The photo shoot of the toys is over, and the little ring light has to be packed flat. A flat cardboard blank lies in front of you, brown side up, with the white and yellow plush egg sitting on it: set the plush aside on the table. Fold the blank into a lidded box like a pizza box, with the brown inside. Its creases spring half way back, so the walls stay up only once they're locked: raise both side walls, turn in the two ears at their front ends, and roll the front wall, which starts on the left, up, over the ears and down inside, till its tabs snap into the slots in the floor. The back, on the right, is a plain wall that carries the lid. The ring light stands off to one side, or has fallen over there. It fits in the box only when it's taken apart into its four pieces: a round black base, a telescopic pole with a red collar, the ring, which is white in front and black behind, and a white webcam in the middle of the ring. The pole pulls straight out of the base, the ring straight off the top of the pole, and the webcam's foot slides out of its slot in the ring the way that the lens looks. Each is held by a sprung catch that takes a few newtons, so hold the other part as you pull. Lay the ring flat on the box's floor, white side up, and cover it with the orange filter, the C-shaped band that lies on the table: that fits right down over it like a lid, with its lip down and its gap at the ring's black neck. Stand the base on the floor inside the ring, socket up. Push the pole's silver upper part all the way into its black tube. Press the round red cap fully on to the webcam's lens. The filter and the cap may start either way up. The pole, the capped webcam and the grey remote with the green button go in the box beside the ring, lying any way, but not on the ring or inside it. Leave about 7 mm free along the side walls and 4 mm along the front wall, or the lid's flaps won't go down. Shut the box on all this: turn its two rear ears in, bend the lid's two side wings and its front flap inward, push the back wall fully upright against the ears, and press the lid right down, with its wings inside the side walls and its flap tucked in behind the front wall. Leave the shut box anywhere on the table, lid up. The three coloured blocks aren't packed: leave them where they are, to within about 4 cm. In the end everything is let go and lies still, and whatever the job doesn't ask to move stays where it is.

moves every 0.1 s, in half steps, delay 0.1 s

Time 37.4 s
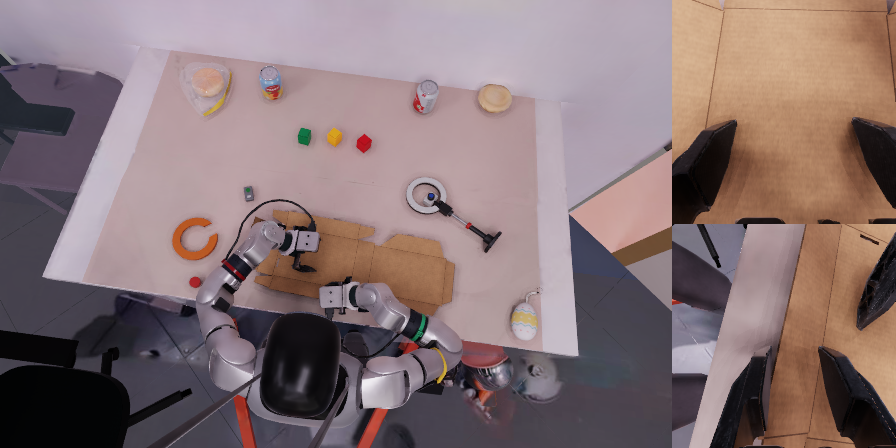C569 R498756300435574516496475597034e565722267 L493759328567574492489500401083e438721292

R507488537523522498500 L496512495
R507486532522518499500 L496512495
R508484531524520499495 L497512492
R507482530527522500495 L497512492
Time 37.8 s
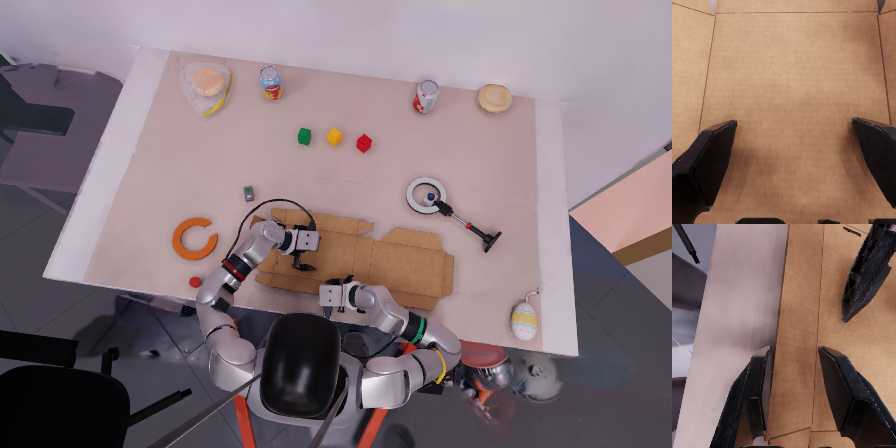C569 R499756303438573527504468595034e564723267 L493759328568573494489501401083e438721292

R506484525523520501500 L496512491
R505490516519514499484 L497512492
R502498503513510500484 L497512492
R502500499510508500491 L496512491
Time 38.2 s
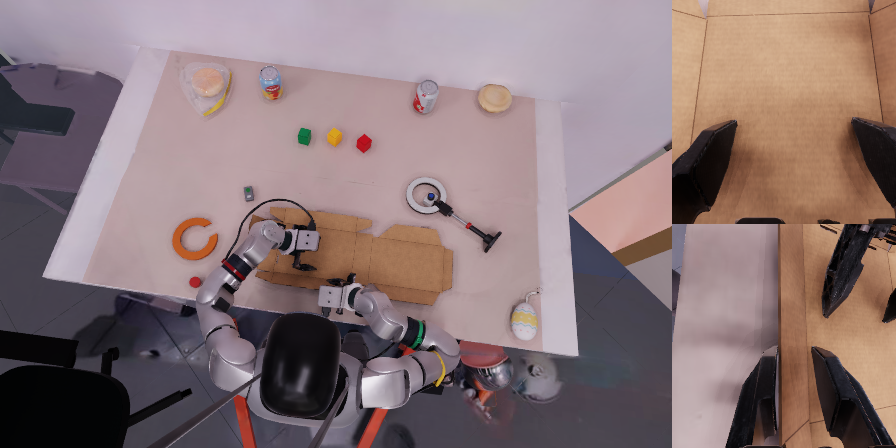C569 R500754306440570539512460591024e564724266 L493759328568574494490501401083e438721292

R500502493509506498484 L496512491
R496502488507506500485 L497512492
R496506488504504499494 L497512492
R496510481 L497512492
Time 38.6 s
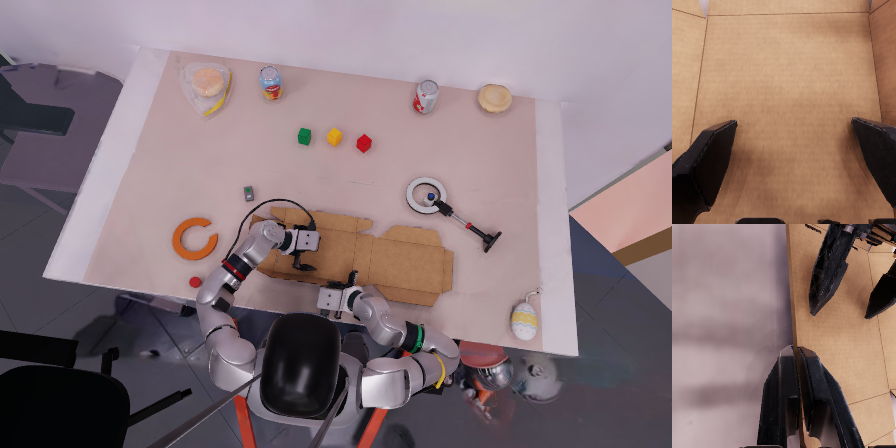C569 R500753307443567548517452586004e564725264 L493759328568573493489501401083e438721292

R498512484 L495510494
R497510485 L497510492
R497510485493500500497 L497512492
R497510485493500500497 L495510494
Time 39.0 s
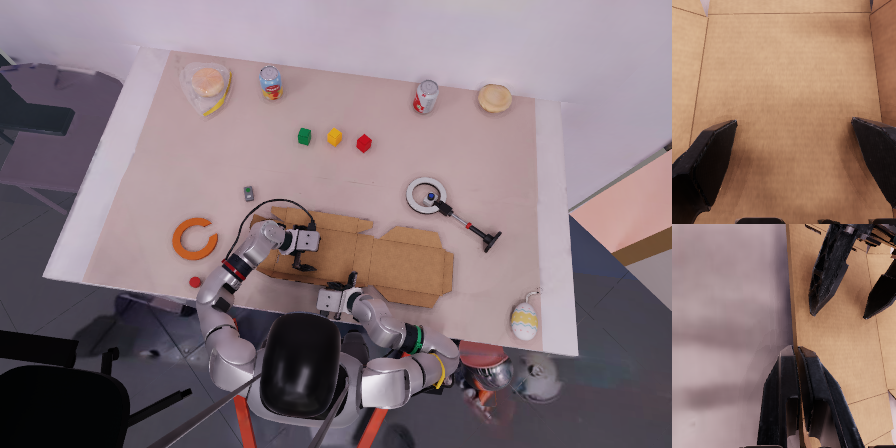C569 R500753307444566550517451585004e564726264 L493759328567574493489500401083e438721292

R498510487 L495510494
R498510487 L495510494
R499510488 L495512494
R499510488 L495510494
R499510488 L495510494
R499510488 L484484495
R499508488 L474456495
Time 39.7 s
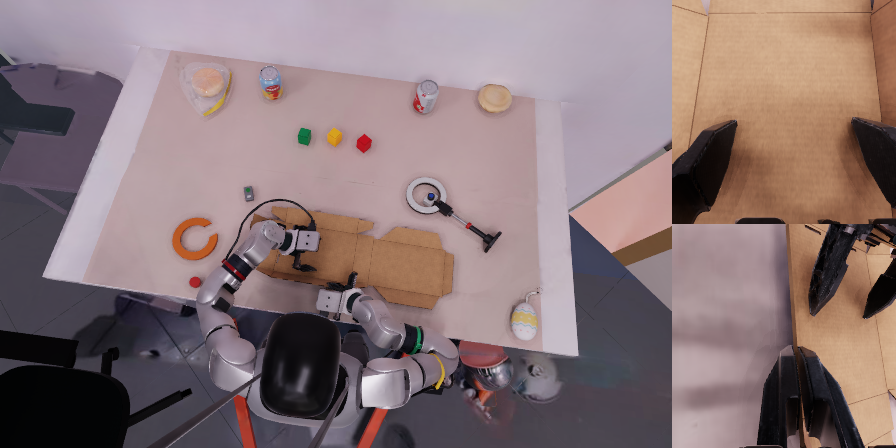C569 R500753306444566550518451585004e563726264 L492759328567574493489500401083e438721292

R499510488 L469430495
R499510488494498499497 L486436501501502494500
R499510488494498499497 L478448487502500496500
R499510488 L459458471502496499500
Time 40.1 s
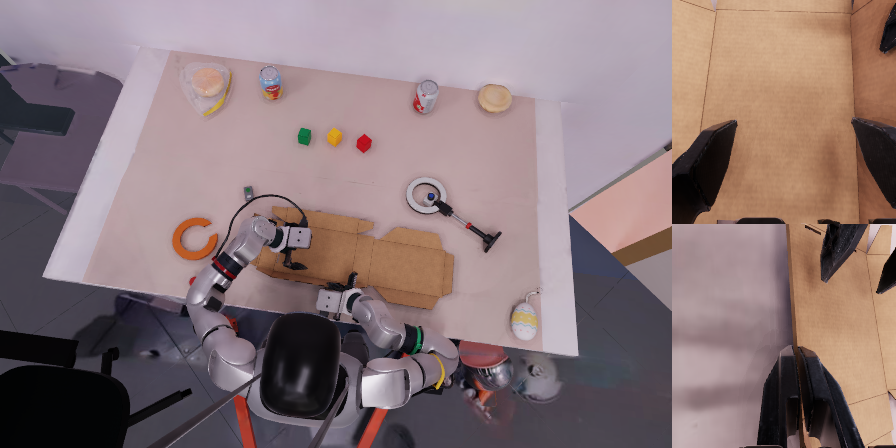C569 R500753306444566550518451585004e563726263 L486752327565576492490498401083e433717291

R499508488 L448456464501494502500
R500508490 L452458458501494502500
R500508490 L449464458502492503500
R500508490 L444472454501492504500
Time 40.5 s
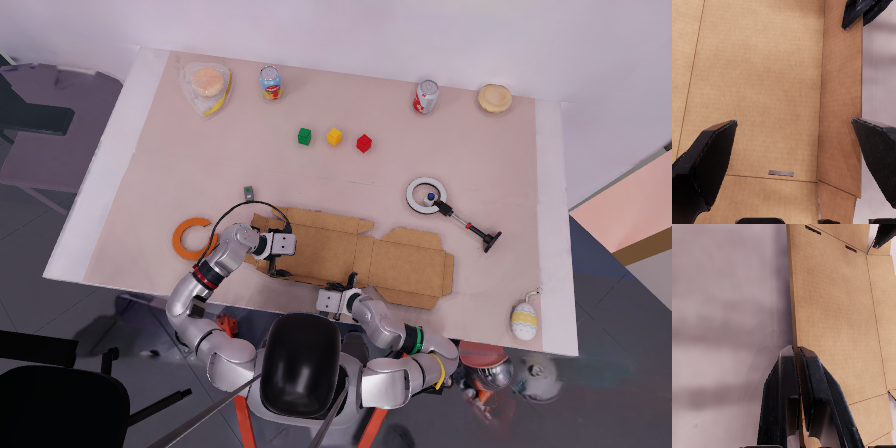C569 R500753306444566550518450585004e563726263 L476748320562579494495497400083e424713285

R500508490 L463474470503494500500
R498506491484498502497 L464474472503494500500
R498506491475498503497 L457474469504494502500
R500504493471498504497 L448474466504492505500
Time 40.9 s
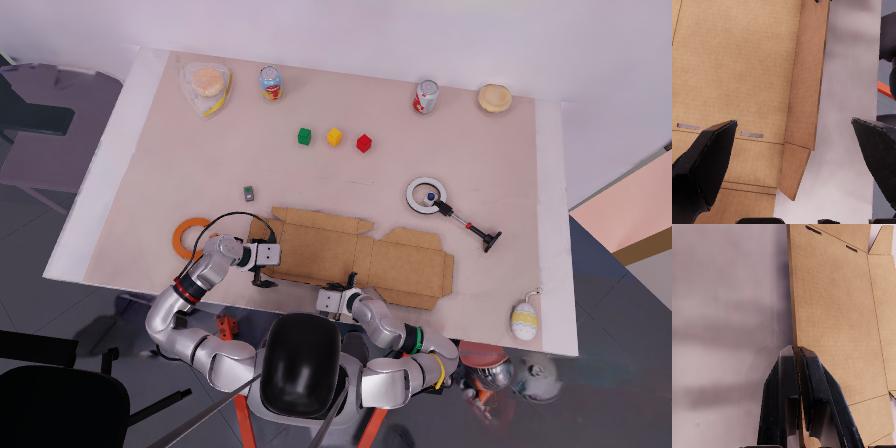C569 R500753306443567548517453586004e563726264 L467746313558581496500495400083e417709276

R501504494475500503497 L463472473506494501500
R502502496468500504497 L486476488506498498500
R502498499459500505498 L498480501506500495500
R508498494456492505498 L505486506505500496500
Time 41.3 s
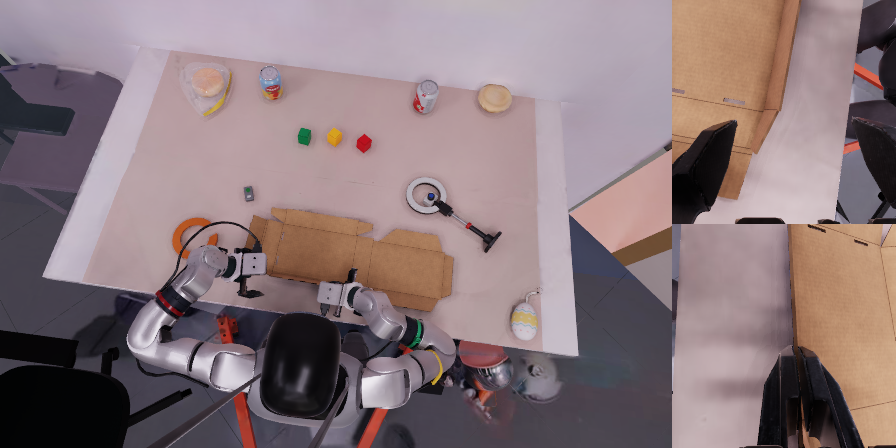C569 R499753306441571539518464592003e562726266 L460744308556583498504495400083e413704269

R514500489462484503498 L501490504
R520500487471474501498 L501492504
R523502488476472501498 L500492503
R520502490486478501498 L498494504
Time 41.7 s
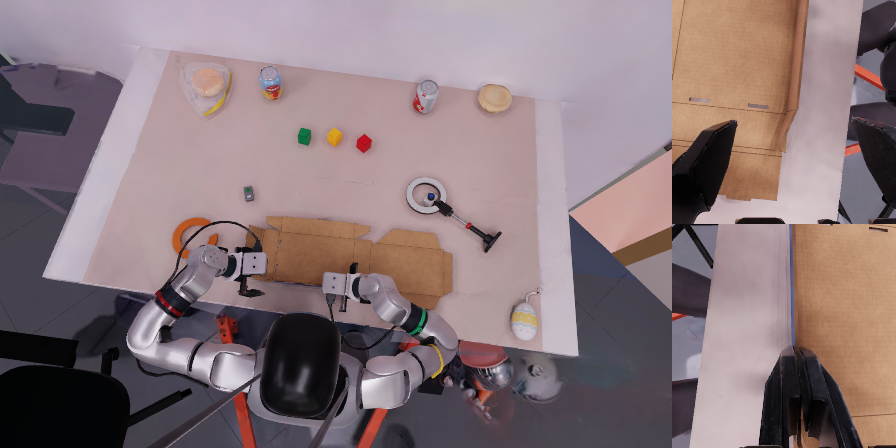C569 R501752304437576514506487599003e563722270 L460743308557582499504497400083e413703269

R517502493488482501498 L500496503
R518502494487482500498
R520502493486480498498
R516502495489486498498
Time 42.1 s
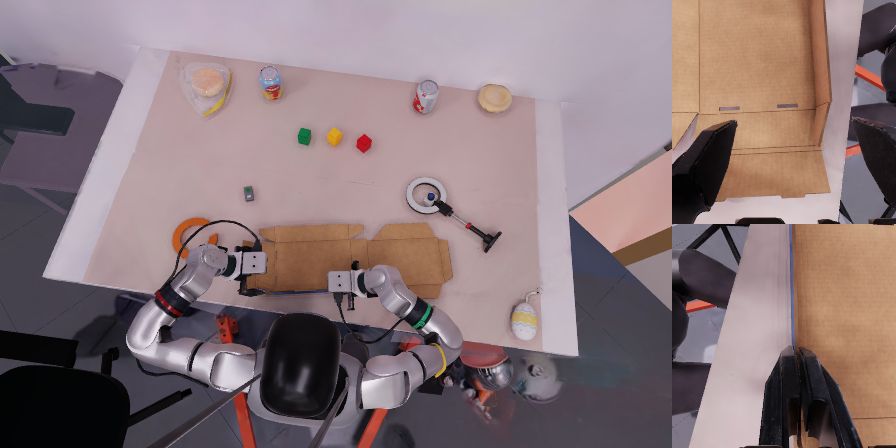C569 R503752302435576499492495600003e564719271 L461742309557582500504497400083e413703269

R513508500494494499498
R510512503
R508512504
R508510504
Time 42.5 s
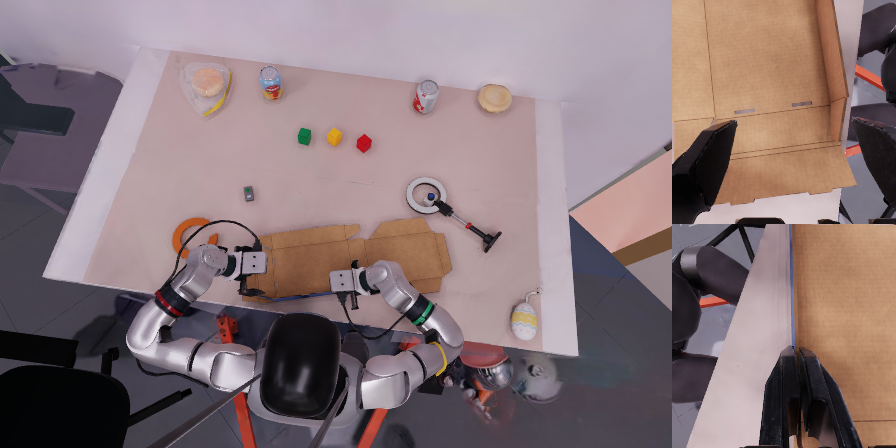C569 R504752301434575492485497599003e565718272 L461742309557582500504497400083e413703269

R508510504499504496498
R508510504499504496498
R508510504499504496498
R508508507499506496498
R508508507499506496498
R509508506499506496498
R509500506499506496498
R509494506499506496498
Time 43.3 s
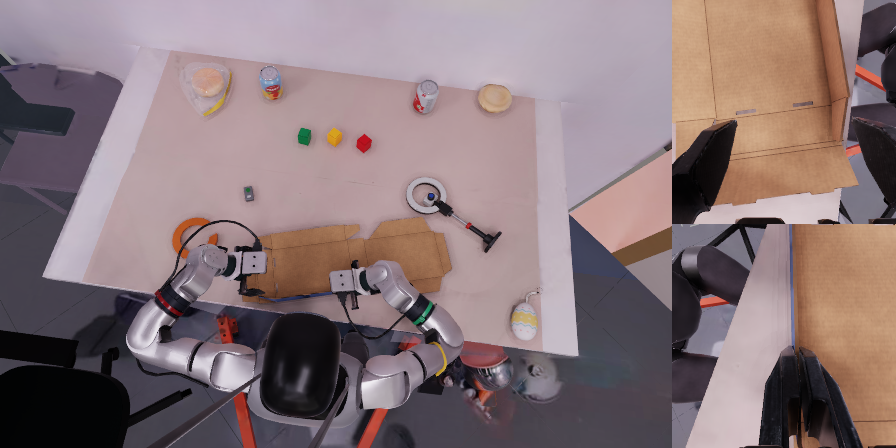C569 R504752301434575492485497599003e565718272 L461742309557582500504497400083e413703269

R508496504498506497498
R508496507
R509496508
R509496508
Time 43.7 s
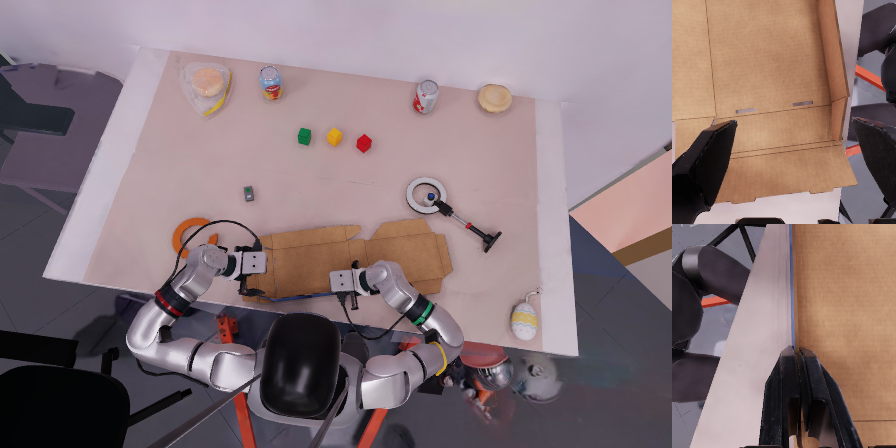C569 R504752301435575492486499599003e565718272 L461742309557582500504497400083e413703269

R509496508
R507496510
R504496509
R503496508
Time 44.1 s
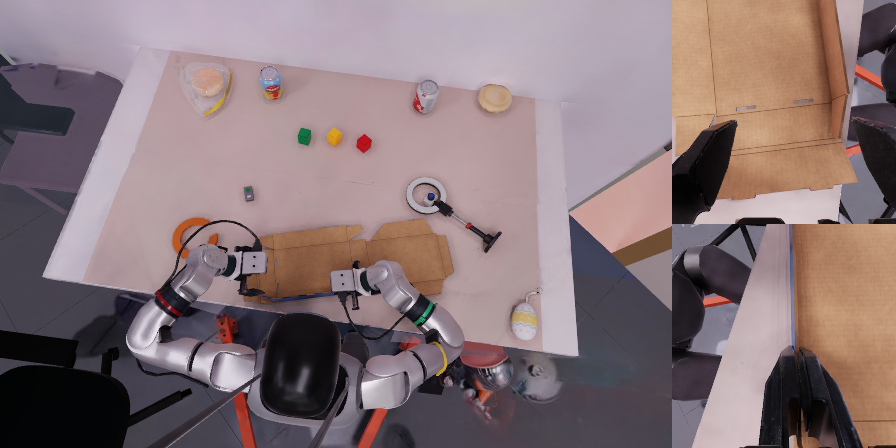C569 R505752301435576491487500599003e565718272 L461742309557582500504497400083e413703269

R500498507
R499498506
R498498504
hold
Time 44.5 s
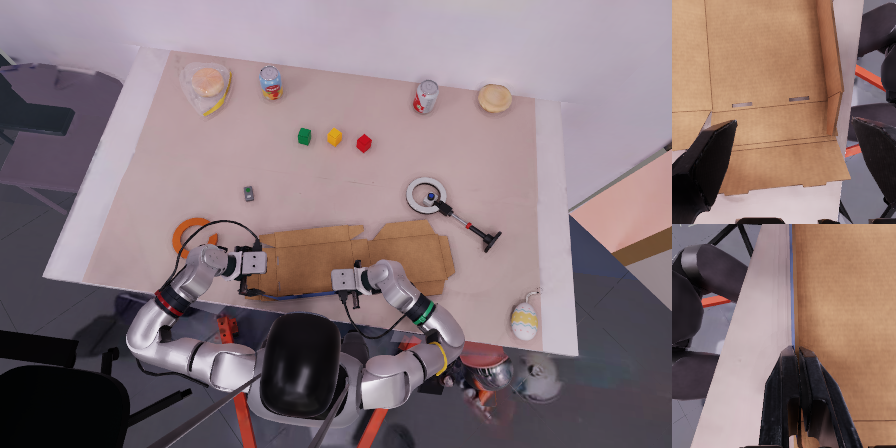C569 R505752302436576492488500599003e565718272 L461742309557582500504497400083e413703269

hold
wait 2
L507514482500492513500
L515526464499484526500
L515548467497488522500
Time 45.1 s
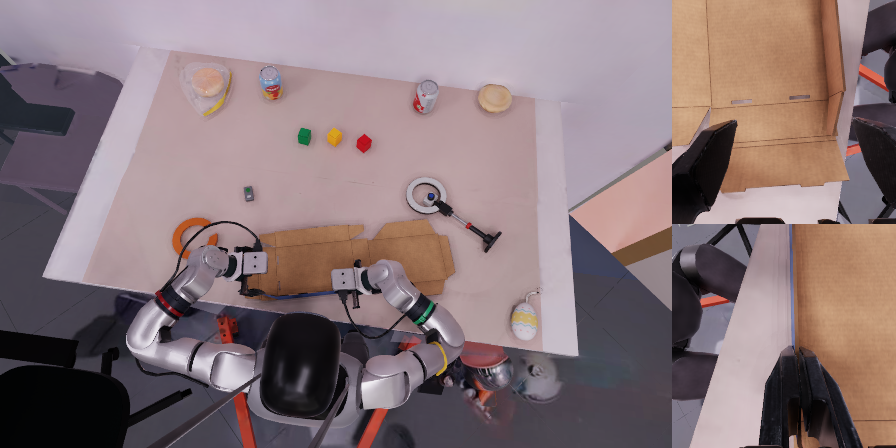C569 R505752302436576493488500599003e565718272 L461743308554584502507498400083e413703269

L507564482497492512500
L498552524498496504500
L494530556
L502500573494500505500
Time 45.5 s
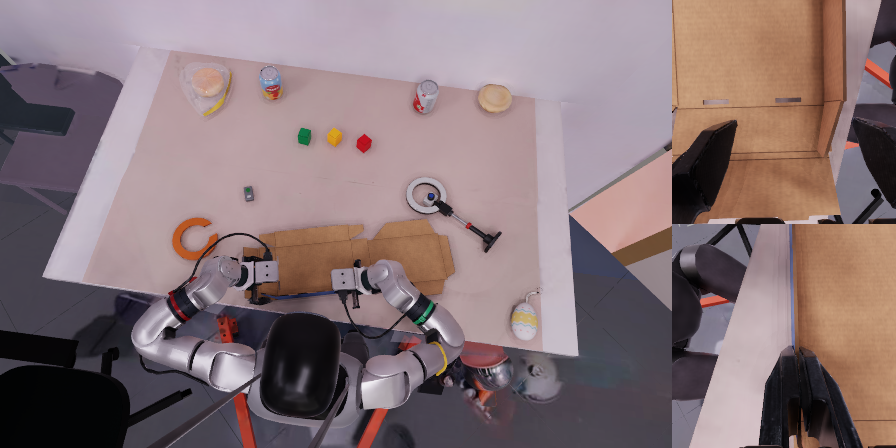C569 R505752302436576493488499599003e565718272 L463751307548587503512497401083e415706272

L508488571483500507500
R500500493 L508482564480498510500
L514492557477498509500
L521496559477498509500
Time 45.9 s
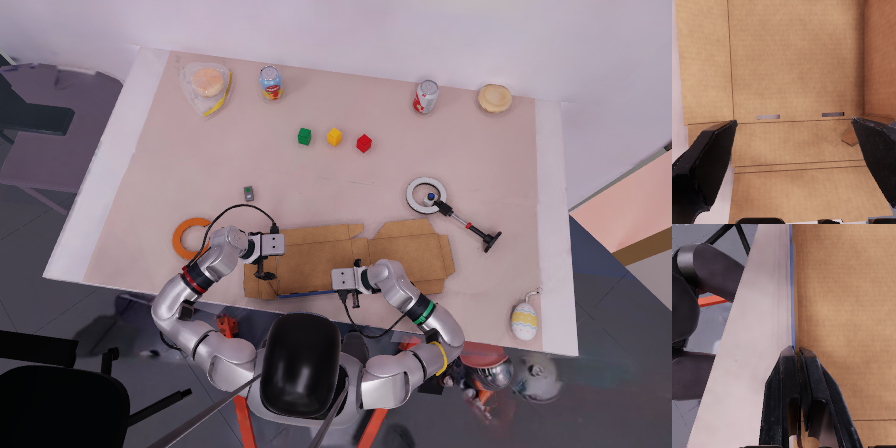C569 R505752302436576494488498599003e565718272 L466747320547588496511490401083e422707285

L529494563480500507500
L531510562486498508500
L534522562494498505500e572486547
L538528561e580488541
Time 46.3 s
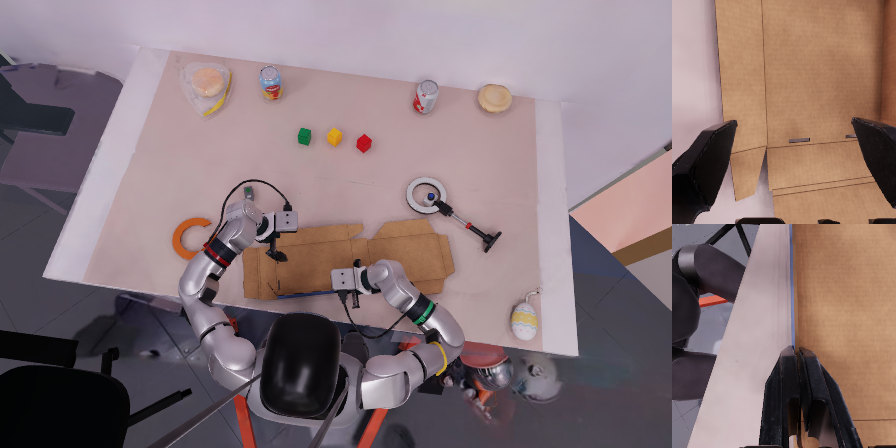C569 R505751302435576493488498599003e565718272 L473746331545588487511480403083e434706296

L524516542
L516538518
L511556504
L510544490
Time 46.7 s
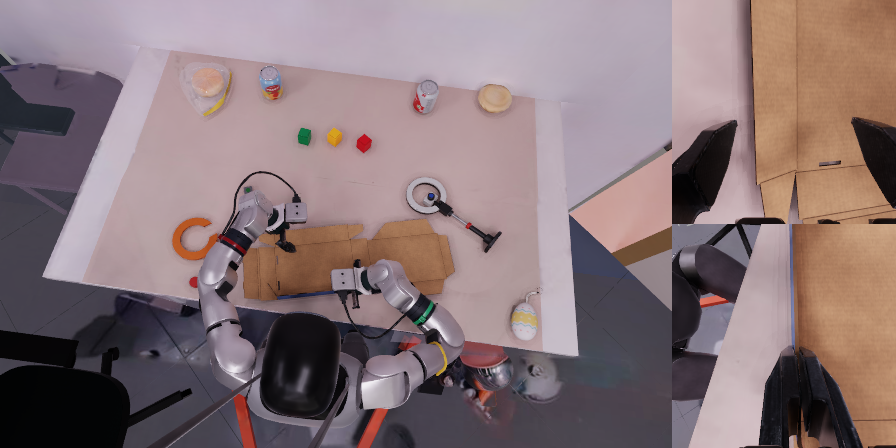C569 R505752302435576493488499599003e565718272 L477753337544589486513479403083e443706300

L498520484
L479492471
L469482461
L460474453
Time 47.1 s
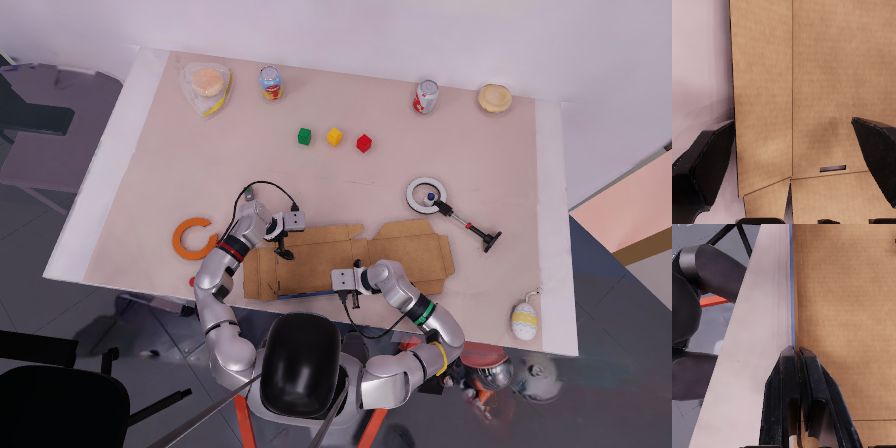C569 R505752302435576493488499599003e565718272 L473757333543589487514479403083e439708297

L472468446502506496500e437474465
R502502509 L463468450e443468463
R503502510 L459476451498506497500
R503502508 L474486445496506498500
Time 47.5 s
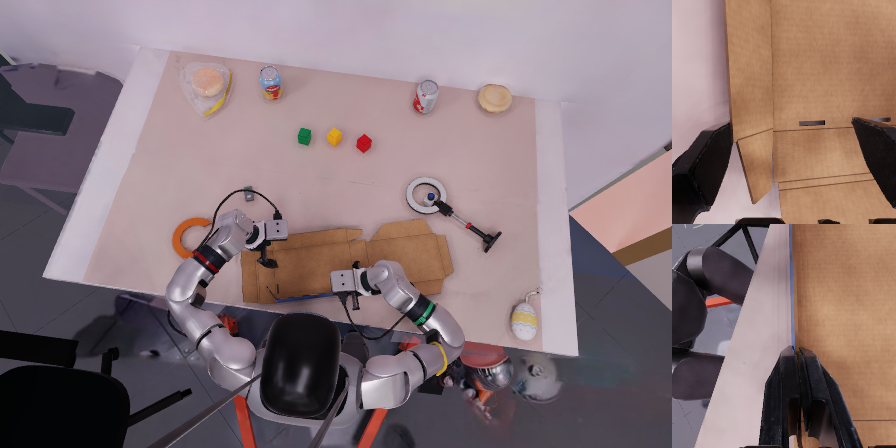C569 R505751301435575491486500599003e565718272 L464752326543590490515482403083e427704291

R502500506 L489486438498506497500
L502452459501506494500
L499418481504506495500
R499498496 L477430517512514496500
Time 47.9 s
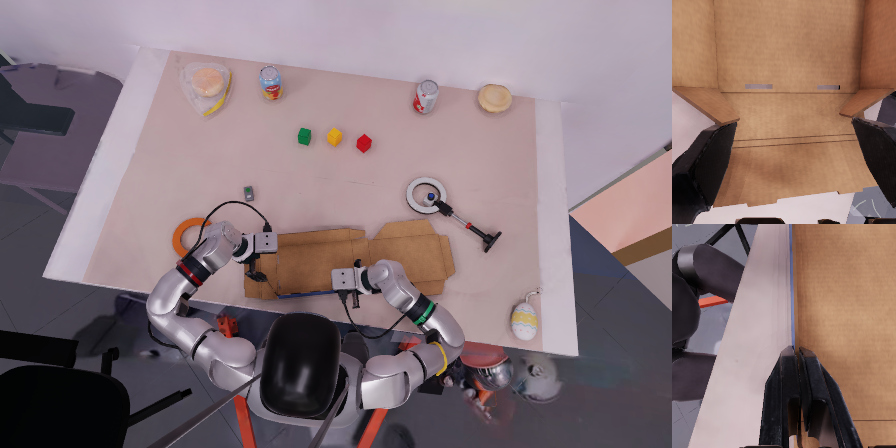C569 R505752302436576494489499599003e565718272 L459748318543590487513480403083e420701284

L455460536520520497500
L461488534520518500500
L453496540524518502500
L447500546527524500500
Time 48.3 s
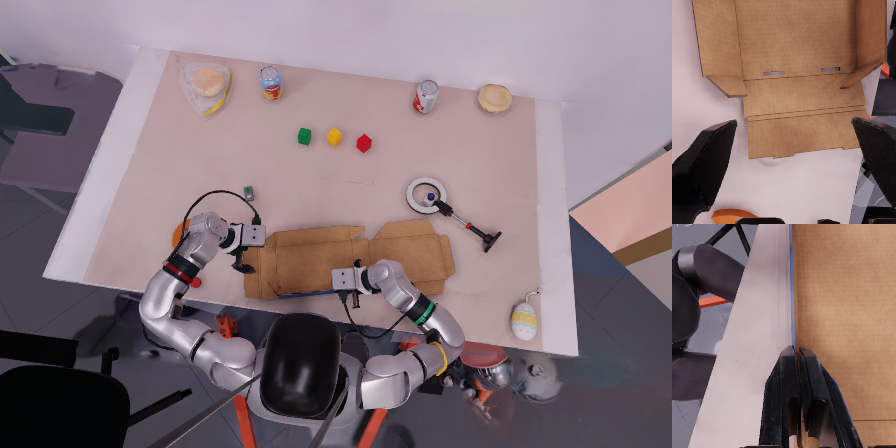C569 R505752302436576494489499599003e565718272 L454741321543590490505486401083e419697283

L452502543524520499500
L450504544527524500500
L446508548530528500500e513508518
L456506538526522501500e512504516
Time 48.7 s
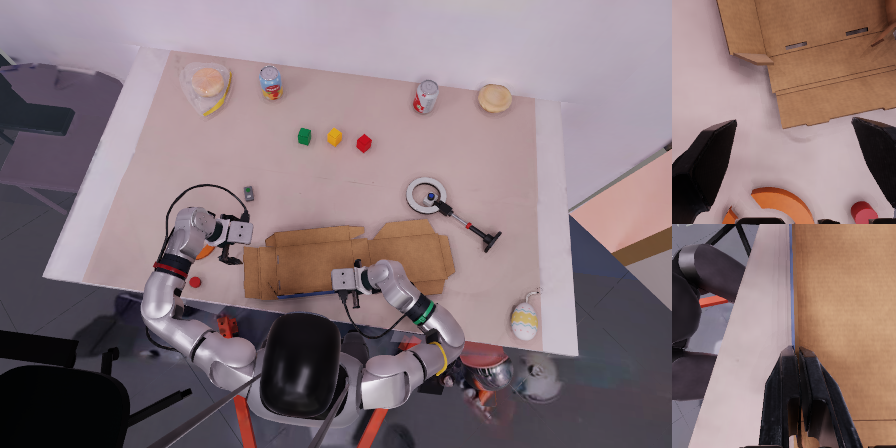C569 R505752302435576493488499599003e565718272 L446742327543590496493499400083e419699283

L481532521521526502500
L508558511518534501500
L527564513516538508500
L539560509512540513500
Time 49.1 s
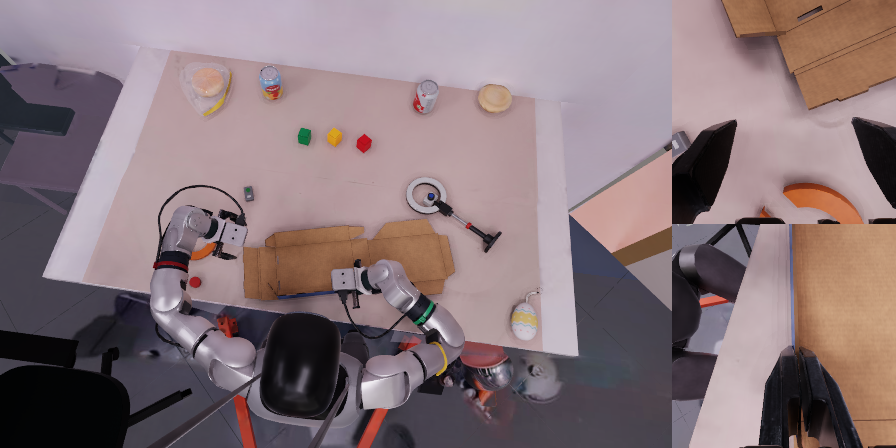C569 R505752302435576493488499599003e565718272 L443749333543590502474515404083e423702287

L551540505505538524500
L565524507500536530500
L570514503495534534500
L573516498492532533500
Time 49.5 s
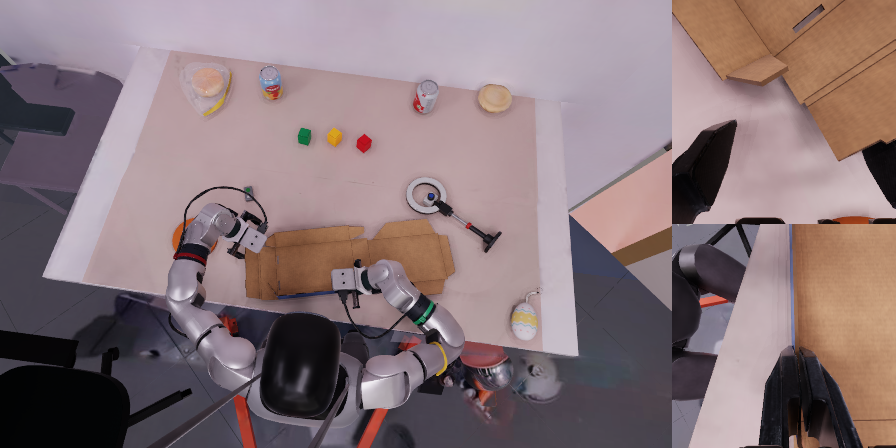C569 R505752302435576493488499599003e565717272 L452756335531595496452512413083e429705292

L559514486484524529500
L548508474479514528500e550486530
L545492474481506529500e541474525
R497500502 L551484468484504529500
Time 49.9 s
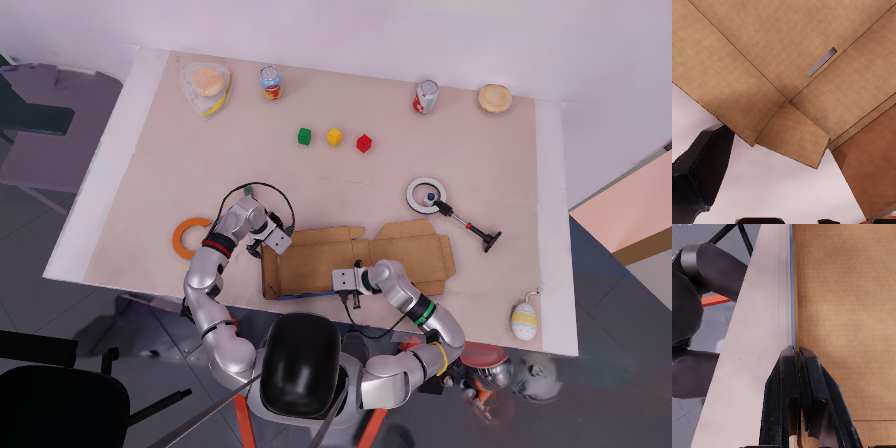C569 R506752302436576492488500599003e565717272 L461756334512598486442496419083e437704298

R497500502 L547478460494504529500
R495500504 L540472456502502533500
R496498505 L524474462496496535500
R496498505 L514476475488486534500e547462517
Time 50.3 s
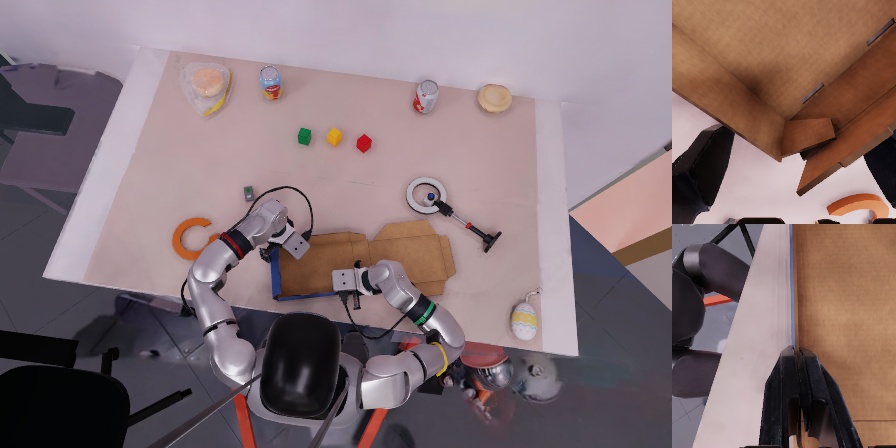C569 R506752301436576492488500599003e565717271 L467752329497599483444485418083e440699300

R498498504 L509484488488490521500e540470513
L503494490492494509500
L500502493
L504500495
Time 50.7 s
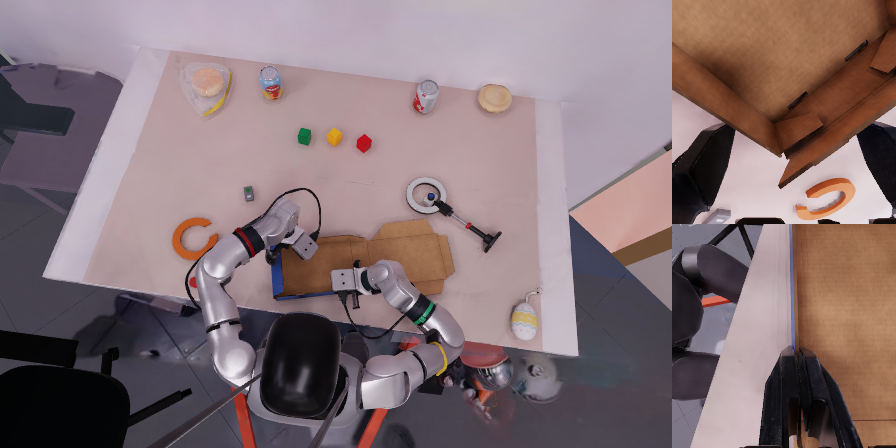C569 R505752301435576492487499599003e565718272 L469749326484596478452473417083e446695302

L505498496
L503498498
L503498498
L504500499
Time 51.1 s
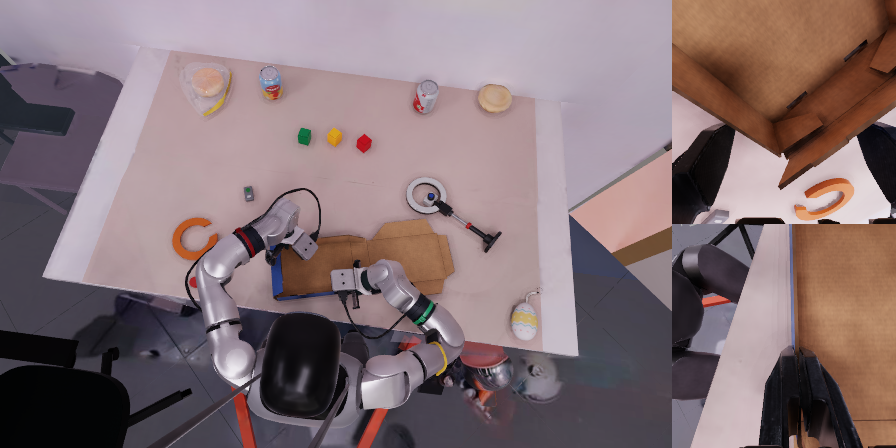C569 R505752301435576492487500599003e565718272 L468749326484596478452473417083e446695302

L504500499
hold
hold
hold
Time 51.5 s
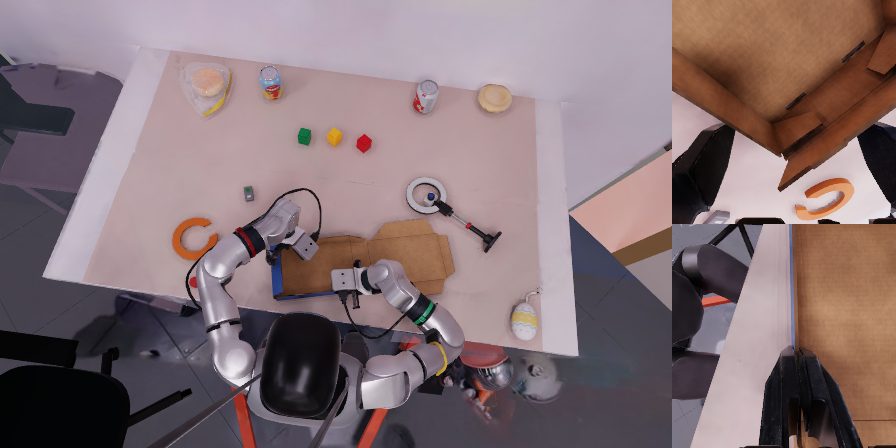C569 R505752302436576492487500599003e565718272 L469749326483596477452472417083e447695302

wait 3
L505494496497488502500
L508490494492478503500
L514490495492468493500
L516496495494464482500
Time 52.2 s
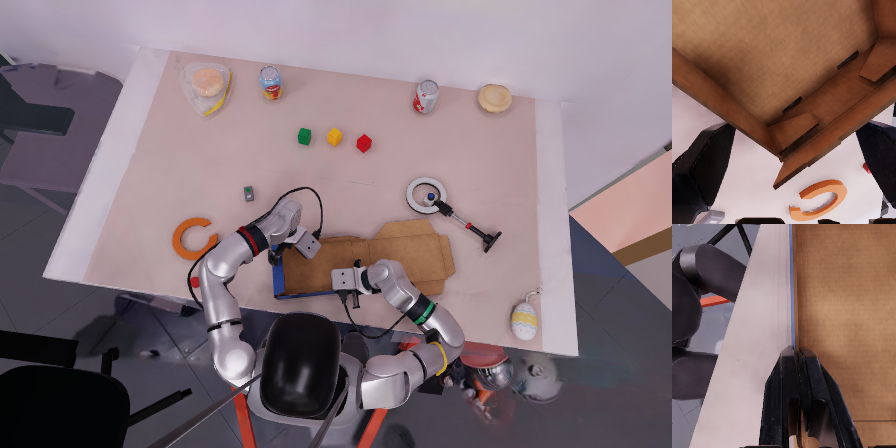C569 R505752302436576493488499599003e565718272 L470748326484596475456471415083e448694303

L513500498501462482500
L513502498505460484500e484484495
L506506498514462492500e482478493
L498512494518462501500
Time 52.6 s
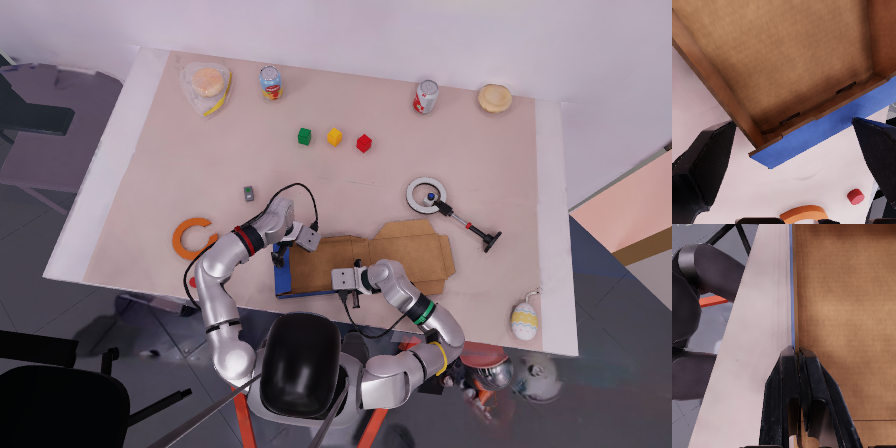C569 R505752302436576493488499599003e565718272 L472748325498596473473473407083e446693302

R499500496 L491518494526470508500
L488520497533476511500
L487516500538480507500
L488514501539482506500
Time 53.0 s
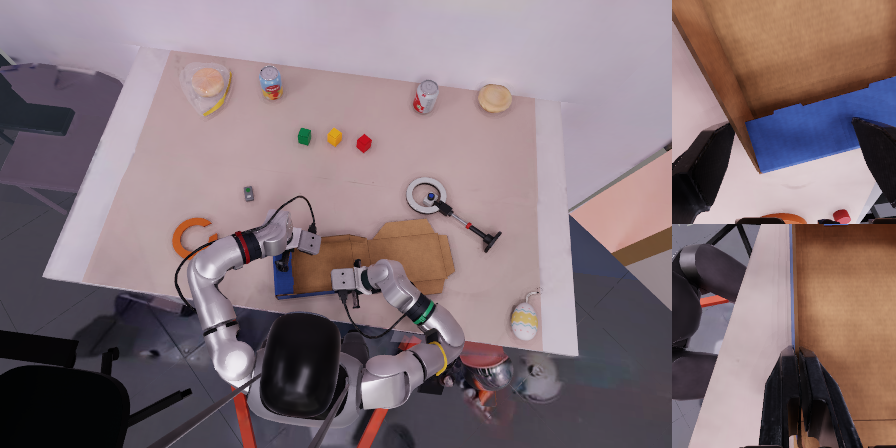C569 R505751302436576493488499599003e565717272 L473750324501599488489488401083e443690301

L485506503537476503500
L483498507534470499500
L480494510532466496500
L479488515534464495500
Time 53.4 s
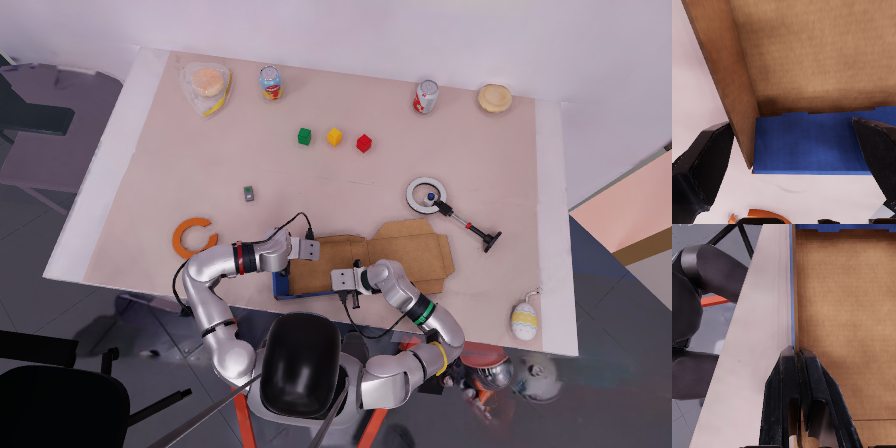C569 R505751302435576493487499599003e565717272 L472752324501600509501509400083e440693300

L479486518534464495500
L480482520535464497500
L481484514531466492500
R500502497 L481490504523468488500
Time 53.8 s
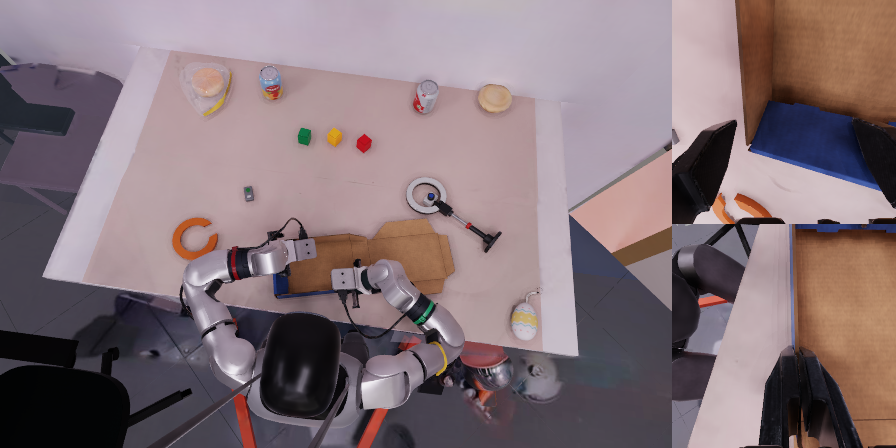C569 R505751302435576494488498599003e565717272 L470752326501595530524529407083e437700298

L482492503523470483500
L481492504521470485500
L480490507524470485500e463494477
L480490507524470485500e463484477
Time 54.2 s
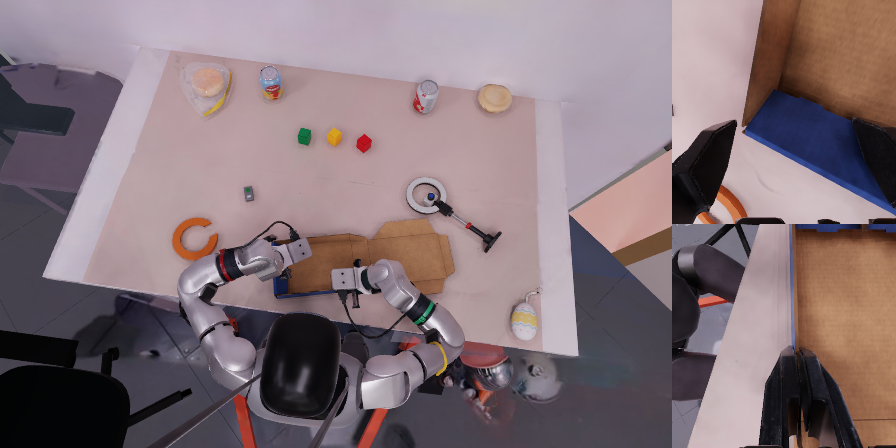C569 R505751302435576494488498599003e565717272 L468751325503591541543536417083e433704295

L487496502516480491500
L493502498505492496500
L493502500
L491502502
